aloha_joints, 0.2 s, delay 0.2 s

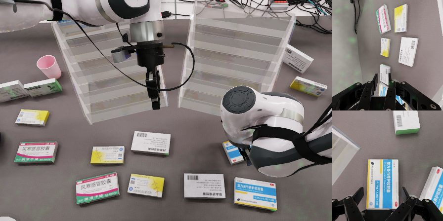R joints 50 14 0 -145 -24 147 146, 283 -226 34, 7 -25 -97, -96 -28 0, 88. L joints -32 33 -11 -86 -23 90 -128, 348 51 221, -64 -8 -77, 77 -1 -64, 29. Camera -23 2 799, 52 3 -86, 0 -100 -4
[-0.559, 0.576, -0.188, -1.499, -0.408, 1.574, -2.235, 0.33, 0.869, 0.242, 0.003, -2.526, -0.425, 2.574, 2.556, 1.00]

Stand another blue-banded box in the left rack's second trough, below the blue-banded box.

[-0.559, 0.576, -0.188, -1.499, -0.408, 1.574, -2.235, 0.32, 0.870, 0.288, -0.011, -2.517, -0.448, 2.608, 2.581, 0.99]
